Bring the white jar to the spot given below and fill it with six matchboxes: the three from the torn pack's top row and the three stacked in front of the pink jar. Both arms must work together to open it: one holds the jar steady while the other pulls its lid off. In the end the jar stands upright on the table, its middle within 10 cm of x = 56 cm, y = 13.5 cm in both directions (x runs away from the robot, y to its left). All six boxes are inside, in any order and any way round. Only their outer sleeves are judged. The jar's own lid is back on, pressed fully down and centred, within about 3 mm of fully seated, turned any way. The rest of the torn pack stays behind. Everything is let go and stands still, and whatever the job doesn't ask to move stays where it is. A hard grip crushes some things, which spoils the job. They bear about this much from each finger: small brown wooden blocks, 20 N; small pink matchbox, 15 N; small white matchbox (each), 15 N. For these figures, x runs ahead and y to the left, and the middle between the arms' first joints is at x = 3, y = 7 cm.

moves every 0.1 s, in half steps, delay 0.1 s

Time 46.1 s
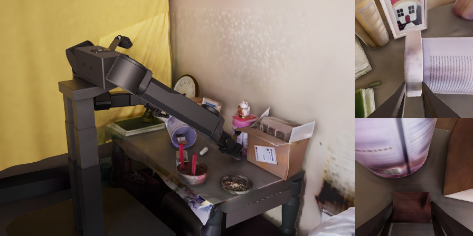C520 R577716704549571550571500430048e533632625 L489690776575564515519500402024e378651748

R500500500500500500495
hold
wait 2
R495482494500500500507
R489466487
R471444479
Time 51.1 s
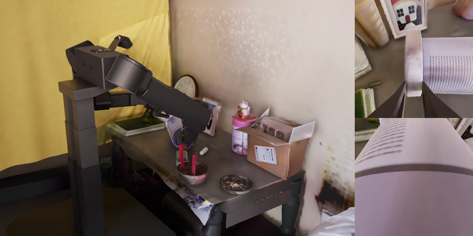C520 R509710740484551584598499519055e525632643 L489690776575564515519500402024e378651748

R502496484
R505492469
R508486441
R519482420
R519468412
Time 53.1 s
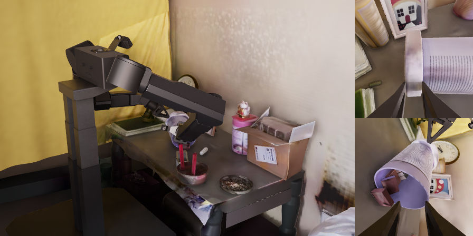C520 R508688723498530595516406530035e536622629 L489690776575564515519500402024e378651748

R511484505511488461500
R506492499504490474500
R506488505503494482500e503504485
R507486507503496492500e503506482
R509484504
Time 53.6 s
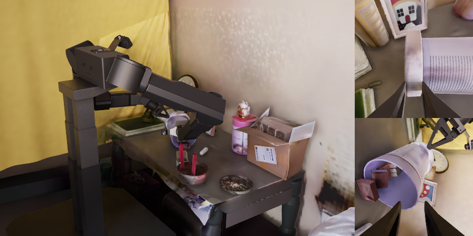C520 R508685725498525597495403525034e537621630 L489690776575564515519500402024e378651748

R507506490
R508508489
R507506490
R505506494
R501504496
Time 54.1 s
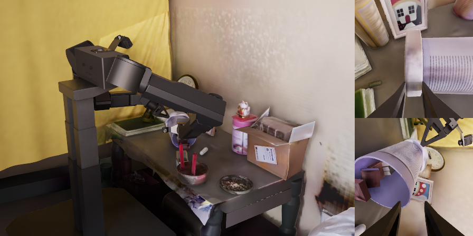C520 R509685724499525597496403524034e537622628 L489690776575564515519500402024e378651748

R498504496
hold
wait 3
R500502500499502502500e500498500
R503506500496502505500e500500500
R506512499493504510500e499500502
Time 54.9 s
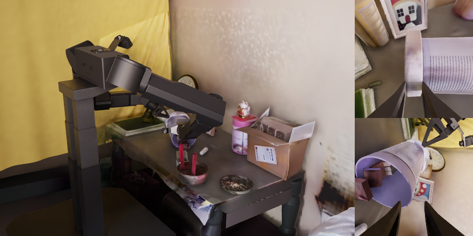C520 R509686723498526597495403525034e537622628 L489690776575564515519500402024e378651748

R511520498489508515500e499500502
R514526498487510518500e498500503
R514530498485510521500e498502506
R512534497484512525500e498502506
R510536497483514530500e497504508
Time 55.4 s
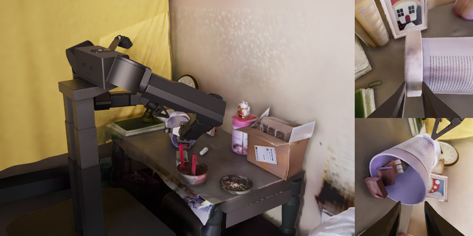C520 R513692722501537593515408537034e537622628 L489690776575564515519500402024e378651748

R506538495484512533500e496504509
R501538496484514535500e496504509
R498536496485514538500e495504511
R491532499488514541500e493504513
R491530499488516541500e493504513
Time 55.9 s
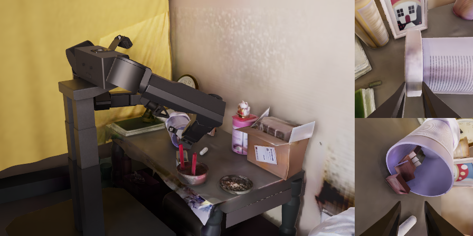C520 R515702719498550586550426544034e536622629 L489690776575564515519500402024e378651748

R488528499488518543500e493504513
R487522501491518543500e493504513
R488518503494518543500e493504513
R489514505494520543500e493504513
R488512506496520539500e493504513
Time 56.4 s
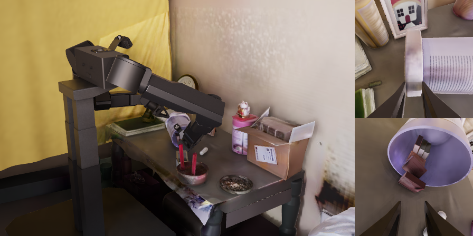C520 R514708717492556583582456537034e536623630 L489690776575564515519500402024e378651748

R489506509499520539500e493504513
R487506511500518537500e493504513
R492502511503518534500e495504511
R496500512502518531500e495504511
R496500512501516526500e496502509
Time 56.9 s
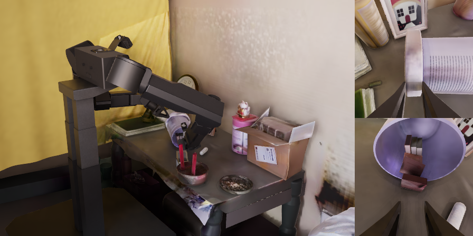C520 R514709717489552585597486521034e535624631 L489690776575564515519500402024e378651748

R495498514502514521500e495502511
R493496513503512520500e495502511
R492498511502508514500e496502509
R493500510501504508500e497502508
R491498509e497502508
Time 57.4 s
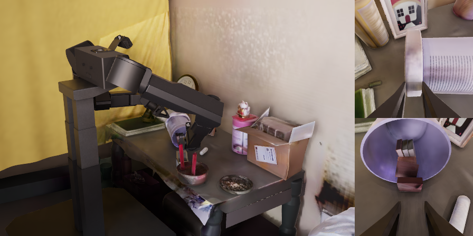C520 R515709718491550586599498511034e535624631 L489690776575564515519500402024e378651748

R491498509
R491498509
R491498509
R493498507
R496498505
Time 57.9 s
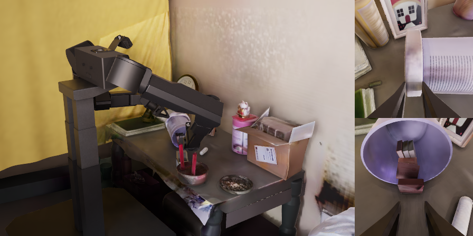C520 R514709719490549586599500511034e534624632 L489690776575564515519500402024e378651748

hold
hold
hold
R498502506500502500516
R496506512500504500516
R493510517500502500527
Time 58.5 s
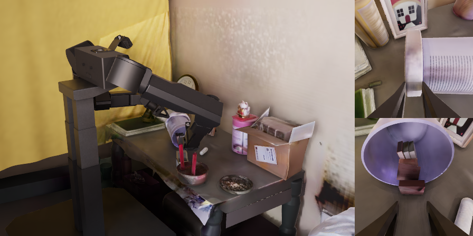C520 R513709720491549586599500510048e533625633 L489690776575564515519500402024e378651748

R493512517500502500519e487532491
R499514522500504500511e487534491
R504514525
R508516526
R507512532
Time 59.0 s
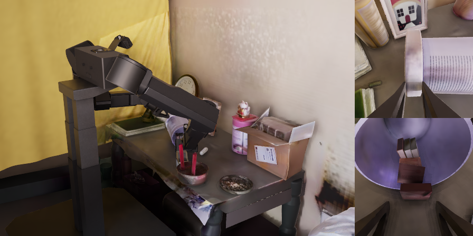C520 R511714724492550586600500510067e530631634 L489690776575564515519500402024e378651748

R504512528
R504512525e483518510
R505506514e490514500
R506500505
R504496501
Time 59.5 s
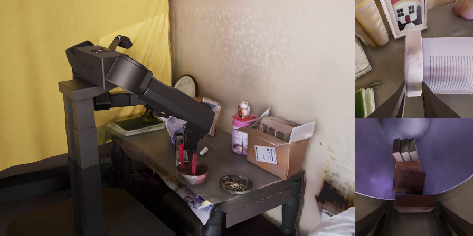C520 R511716729492550586600501509067e527634638 L489690776575564515519500402024e378651748

R506496502
R504496501501500498495
R506496502500500497495
R504496501500500497492
R504496501501500498492
R502496501500500500492
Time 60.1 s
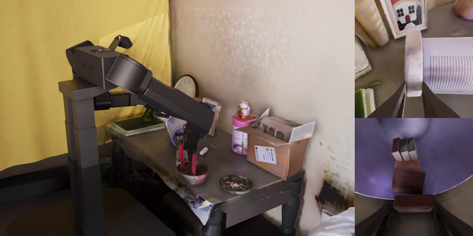C520 R512716729492550586600500509056e527634638 L489690776575564515519500402024e378651748

R500498500500500500492
R502498501500500500492
R499498502500498500493
hold
hold
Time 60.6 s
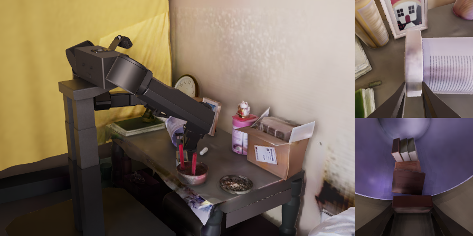C520 R511716729492550586600500509047e527633637 L489690776575564515519500402024e378651748

hold
R502488494502500501507
R501476488
R499464484512494501500
R504450491522490501500
R507448493528490503500
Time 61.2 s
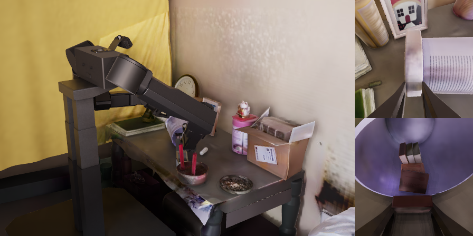C520 R510711726488543589599501513047e529633634 L489690776575564515519500402024e378651748

R506446495529488504500
R507468497516494502500
R510486500
R508490503
R506490502
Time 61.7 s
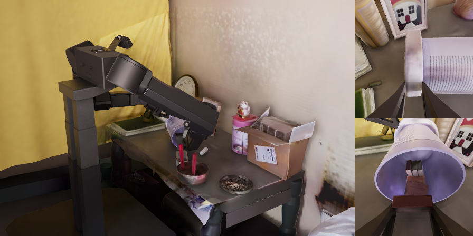C520 R509706725482532593598501518047e531632631 L489690776575564515519500402024e378651748

R508492503
R508492503
R509492501
R507494500
hold
hold
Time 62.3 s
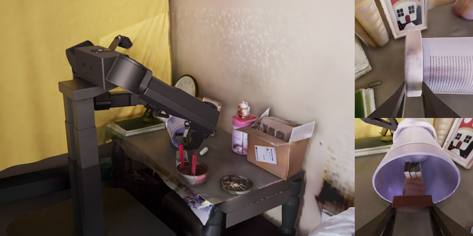C520 R511705726483531593598500518047e531631632 L489690776575564515519500402024e378651748

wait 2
R497500518506498502500
R497498535510498503500
R504506545507502500500
R496506546507500500500
R493510540506500502500
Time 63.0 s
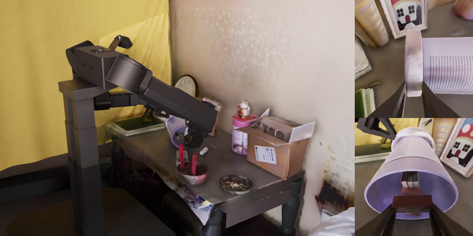C520 R511702733481524595598500520047e528632636 L489690776575564515519500402024e378651748

R494516535
R492520531502504501500
R488518531
R487522525
R489522522500502503500
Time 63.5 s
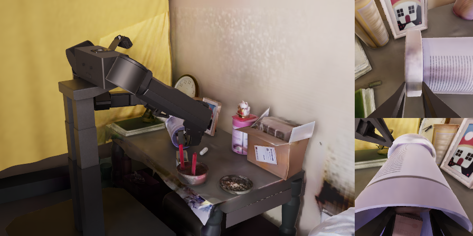C520 R510702742481521596598498520047e523633644 L489690776575564515519500402024e378651748

R493524517
R491528513
R491522506
R493518500
R492514497498500503514
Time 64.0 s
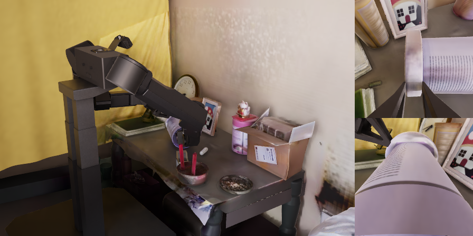C520 R510703745482520596598498519047e520635648 L489690776575564515519500402024e378651748

R492516497498500503507
R494514498
R494514498
R488512499
R491508499
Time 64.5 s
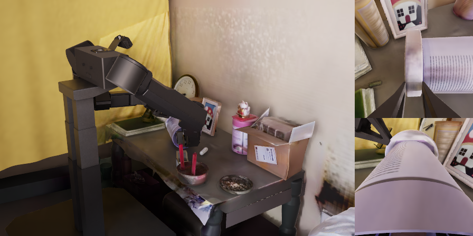C520 R509705745481520596598499519054e520635648 L489690776575564515519500402024e378651748

R497504500
R506498482
R509494464
R508490441494500501500
R518486431490500497500
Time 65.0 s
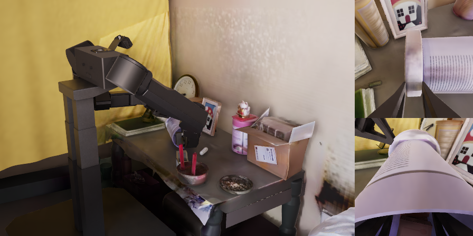C520 R509706739483522596598500518054e522635643 L489690776575564515519500402024e378651748

R510478431488496499500
R509468440491496499500
R506470457495496496500
R502480470
R499486487
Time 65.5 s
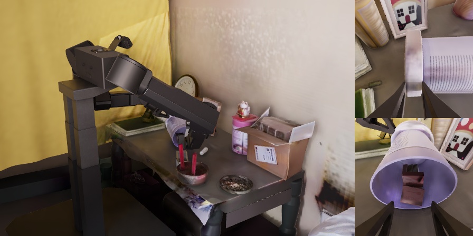C520 R511704726483530594598502518054e531631631 L489690776575564515519500402024e378651748

R504486495
R508488499
R511490498
R511490498
R511490498
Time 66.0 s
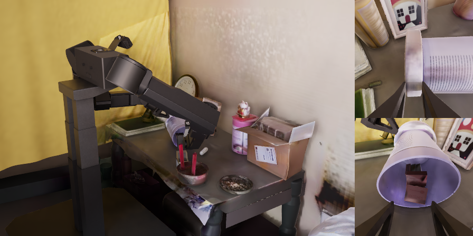C520 R511703725482530594598502518054e532631630 L489690776575564515519500402024e378651748

R508490499
R503496500
hold
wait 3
R500494500501496488495
R500490500505490476495
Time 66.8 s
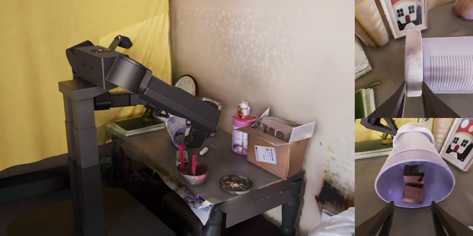C520 R512702725482530594598497520052e533629631 L489690776575564515519500402024e378651748

R496480502509482460500
R499476502511478447500
R493472503511478447491
R490474503511478447491e507486497
R486478502511478444495e506494492
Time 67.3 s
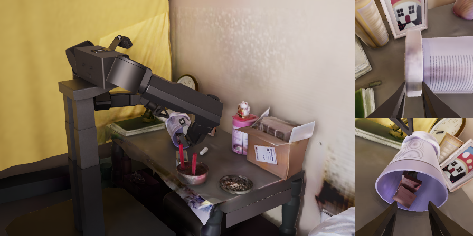C520 R512697725478531592578449536040e534623633 L489690776575564515519500402024e378651748

R496476502511486447500
R496476499510488445500
R494474501511488444500e507486497
R490472503512490442494e505496494
R496474502514498446494
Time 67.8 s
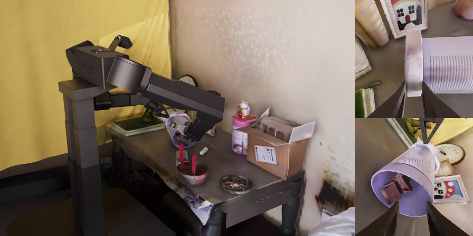C520 R512691726485531594534412535038e536619633 L489690776575564515519500402024e378651748

R494478498511498447500
R491482499510496445500
R490480507508494461500e502502494
R485486511505494479500e501516481
R495486506507504497500
